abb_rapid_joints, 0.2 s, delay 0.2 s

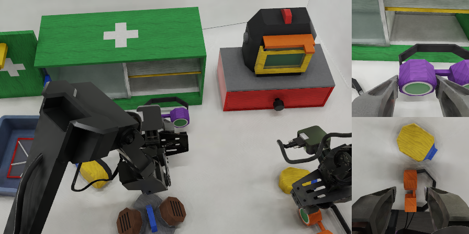R joints 16 -9 68 -2 31 5, 158 -250 76, 0 0 -100, 24 -97 0, 49. L joints -47 35 41 -55 -58 10, 382 79 69, 91 2 -41, 2 -100 -1, 44. Camera -104 59 826, 55 -4 -83, -7 -100 0
T_ROB_R: MoveAbsJ [16.4,-9.4,68.4,-2.0,30.6,5.2], vmax, fine, tool0;
T_ROB_R: g_MoveTo 49.2;
T_ROB_L: MoveAbsJ [-46.9,35.4,40.9,-54.7,-58.3,10.3], vmax, fine, tool0;
T_ROB_L: g_MoveTo 43.7;

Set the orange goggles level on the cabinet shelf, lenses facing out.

T_ROB_R: MoveAbsJ [16.4,-9.2,68.6,-2.1,30.5,5.6], vmax, fine, tool0;
T_ROB_R: g_MoveTo 50.2;
T_ROB_L: MoveAbsJ [-46.9,35.7,40.3,-54.9,-57.9,11.0], vmax, fine, tool0;
T_ROB_L: g_MoveTo 0.0;
